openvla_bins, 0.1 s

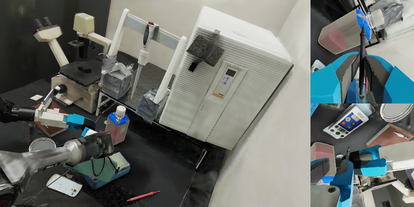R -244 121 879, -34 6 94, -85 -45 -28, 26. L -266 97 945, 89 19 42, 46 -43 -77, 9. Camera 806, 28 -78 -56

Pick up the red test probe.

138 135 123 127 133 94 43 128 126 126 107 112 123 0
